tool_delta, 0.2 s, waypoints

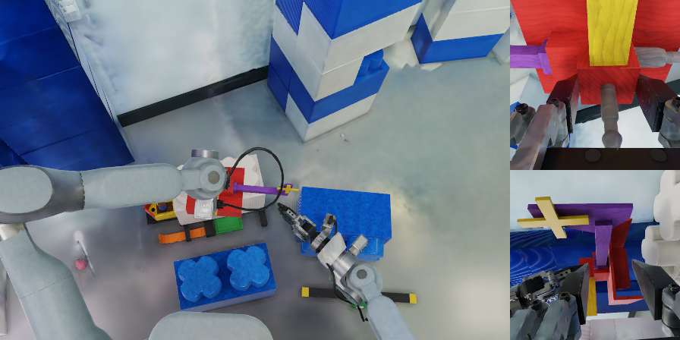R 96 1198 400, -73 2 68, 4 100 2, 40. L -87 1156 460, 2 94 35, -100 -1 6, 44. Camera 1570, 2 92 40, 100 -2 0

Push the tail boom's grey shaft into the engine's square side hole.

R497495509502501502500 L500500500500500500486
